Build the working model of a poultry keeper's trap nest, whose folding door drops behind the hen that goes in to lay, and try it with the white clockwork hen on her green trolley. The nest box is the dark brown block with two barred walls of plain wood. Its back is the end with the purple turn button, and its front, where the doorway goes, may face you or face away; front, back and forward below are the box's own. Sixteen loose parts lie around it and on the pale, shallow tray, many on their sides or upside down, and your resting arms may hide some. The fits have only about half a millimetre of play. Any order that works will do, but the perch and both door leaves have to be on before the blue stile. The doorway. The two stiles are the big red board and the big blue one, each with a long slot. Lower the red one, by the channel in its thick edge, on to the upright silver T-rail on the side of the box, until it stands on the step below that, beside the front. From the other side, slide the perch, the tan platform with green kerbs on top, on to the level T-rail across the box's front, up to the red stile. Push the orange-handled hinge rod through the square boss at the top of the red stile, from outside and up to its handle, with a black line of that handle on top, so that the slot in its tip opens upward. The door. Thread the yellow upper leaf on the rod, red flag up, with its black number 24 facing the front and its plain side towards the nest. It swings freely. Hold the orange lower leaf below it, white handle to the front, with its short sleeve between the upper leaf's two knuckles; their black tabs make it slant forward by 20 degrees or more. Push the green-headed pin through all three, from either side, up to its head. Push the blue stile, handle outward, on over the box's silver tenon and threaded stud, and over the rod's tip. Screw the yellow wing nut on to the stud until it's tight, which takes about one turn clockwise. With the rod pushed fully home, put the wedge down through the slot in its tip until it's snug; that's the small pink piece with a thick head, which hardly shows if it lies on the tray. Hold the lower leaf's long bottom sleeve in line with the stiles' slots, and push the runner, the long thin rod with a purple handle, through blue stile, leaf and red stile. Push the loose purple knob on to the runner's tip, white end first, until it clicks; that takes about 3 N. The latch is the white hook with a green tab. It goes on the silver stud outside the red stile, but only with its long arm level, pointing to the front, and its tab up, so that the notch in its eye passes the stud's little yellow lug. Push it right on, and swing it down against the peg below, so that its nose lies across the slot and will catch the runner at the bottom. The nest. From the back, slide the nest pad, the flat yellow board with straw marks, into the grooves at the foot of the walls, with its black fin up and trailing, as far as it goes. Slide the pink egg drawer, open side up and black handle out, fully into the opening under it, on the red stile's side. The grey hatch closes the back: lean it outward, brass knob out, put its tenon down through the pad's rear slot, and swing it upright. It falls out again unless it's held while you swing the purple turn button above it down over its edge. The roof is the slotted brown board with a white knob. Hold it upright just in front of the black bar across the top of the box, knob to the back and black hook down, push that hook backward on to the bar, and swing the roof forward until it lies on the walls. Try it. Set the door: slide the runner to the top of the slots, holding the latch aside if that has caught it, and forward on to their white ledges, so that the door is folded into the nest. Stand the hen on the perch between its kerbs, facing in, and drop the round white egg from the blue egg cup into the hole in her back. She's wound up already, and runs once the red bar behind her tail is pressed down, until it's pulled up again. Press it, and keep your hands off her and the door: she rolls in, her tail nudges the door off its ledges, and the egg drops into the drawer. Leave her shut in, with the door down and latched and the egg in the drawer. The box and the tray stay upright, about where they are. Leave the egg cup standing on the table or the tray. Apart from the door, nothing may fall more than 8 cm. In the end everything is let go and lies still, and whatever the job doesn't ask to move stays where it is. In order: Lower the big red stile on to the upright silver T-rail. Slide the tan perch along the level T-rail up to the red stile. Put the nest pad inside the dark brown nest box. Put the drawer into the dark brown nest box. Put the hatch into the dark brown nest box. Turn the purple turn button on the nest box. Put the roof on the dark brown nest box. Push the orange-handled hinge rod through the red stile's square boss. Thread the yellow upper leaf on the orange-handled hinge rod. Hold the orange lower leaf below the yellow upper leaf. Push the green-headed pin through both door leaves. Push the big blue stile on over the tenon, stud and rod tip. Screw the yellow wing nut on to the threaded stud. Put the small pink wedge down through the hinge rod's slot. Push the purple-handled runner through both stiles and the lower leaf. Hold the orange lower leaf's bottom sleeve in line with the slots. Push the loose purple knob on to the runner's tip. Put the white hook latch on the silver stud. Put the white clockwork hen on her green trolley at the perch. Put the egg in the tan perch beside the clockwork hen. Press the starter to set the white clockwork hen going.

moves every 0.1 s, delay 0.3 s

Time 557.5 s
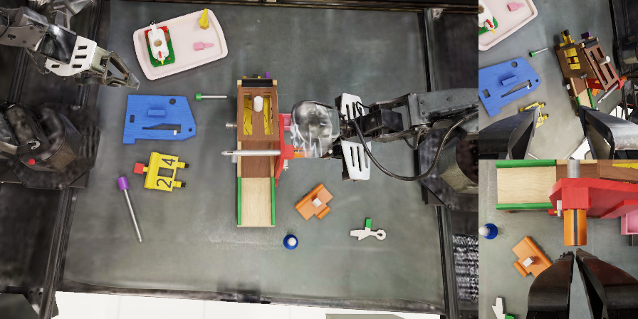C576 R535678298451587500499500600000 L453659324561579498427557537048

L504530482510520509500
L496533481510520509500
L490537482510520509500
L487539482510521510500
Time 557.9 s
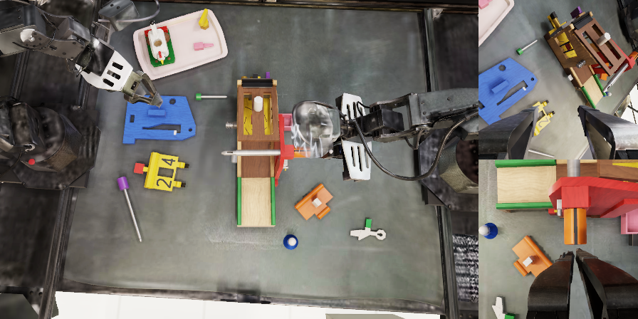C576 R535678298451587500499500600000 L460665318553584493433547558048

L485538483509521510500
L484538484509521510500
L483537486510521509500
L482537487510521509500
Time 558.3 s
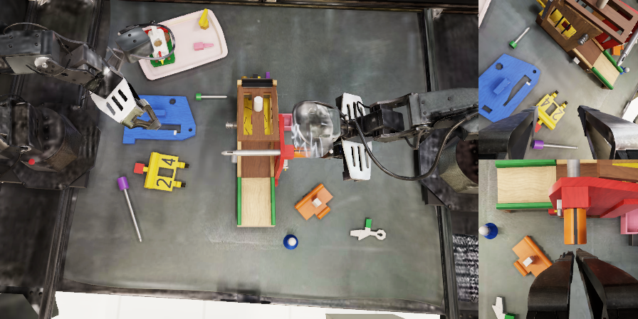C576 R535678298451587500499500600000 L457674311545589491446535577048

L480536488510521509500
L480534489510521509500
L479533491510521508500
L479532492510521508500
